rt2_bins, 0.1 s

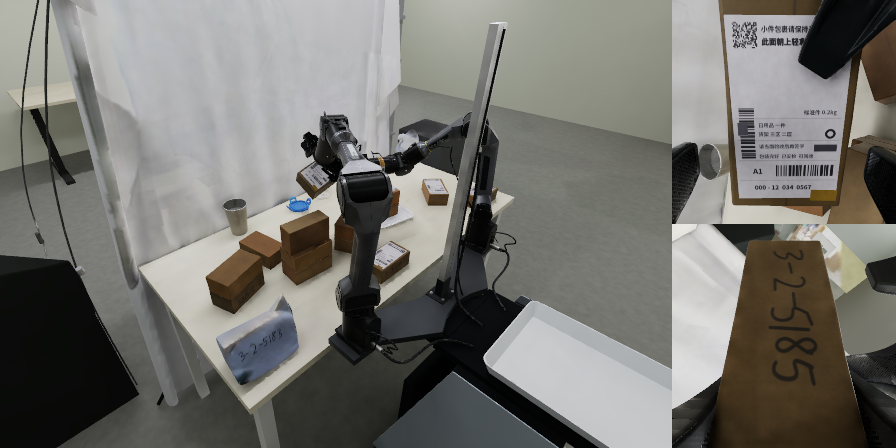R 350 32 305, 47 88 3, -58 28 76, 54. L 337 110 348, 58 -29 -76, -81 -12 -57, 98. Camera -414 759 815, 60 -57 -56, -69 -73 0

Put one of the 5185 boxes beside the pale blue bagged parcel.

0 128 127 129 129 127 127 148 132 126 121 128 128 128 0
